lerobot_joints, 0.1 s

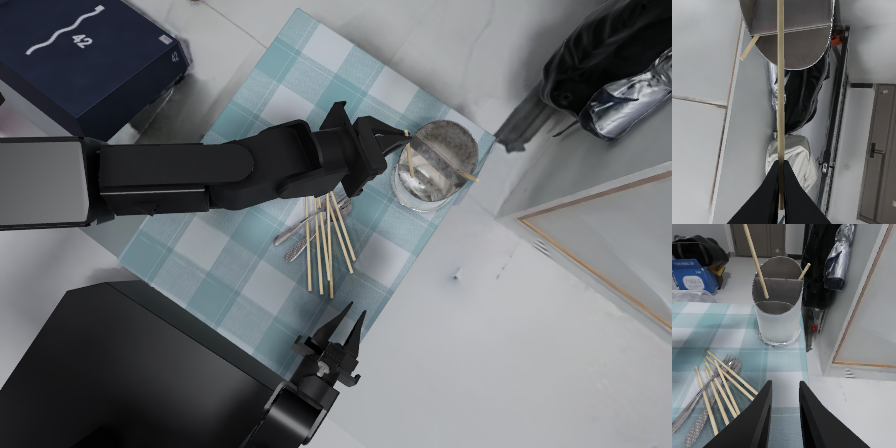R joints -4 2 -6 -120 -4 4 52, 444 -239 185, 95 -3 -32, -2 -100 2, 20. L joints 92 3 -104 52 -66 -16 13, 672 -165 302, 68 -58 -44, 57 80 -17, 3. Camera 486 -180 936, 8 5 -100, 53 -85 0
{"right_j1.pos": -3.7, "right_j2.pos": 2.3, "right_j3.pos": -6.4, "right_j4.pos": -120.3, "right_j5.pos": -3.6, "right_j6.pos": 4.4, "right_j7.pos": 52.4, "right_grip.pos": 20, "left_j1.pos": 91.9, "left_j2.pos": 3.2, "left_j3.pos": -104.0, "left_j4.pos": 51.9, "left_j5.pos": -66.1, "left_j6.pos": -16.3, "left_j7.pos": 12.6, "left_grip.pos": 3}

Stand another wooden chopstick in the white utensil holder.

{"right_j1.pos": -3.7, "right_j2.pos": 2.3, "right_j3.pos": -6.4, "right_j4.pos": -120.3, "right_j5.pos": -3.6, "right_j6.pos": 4.4, "right_j7.pos": 52.4, "right_grip.pos": 20, "left_j1.pos": 91.4, "left_j2.pos": 3.1, "left_j3.pos": -104.0, "left_j4.pos": 52.0, "left_j5.pos": -66.1, "left_j6.pos": -16.4, "left_j7.pos": 12.2, "left_grip.pos": 0}
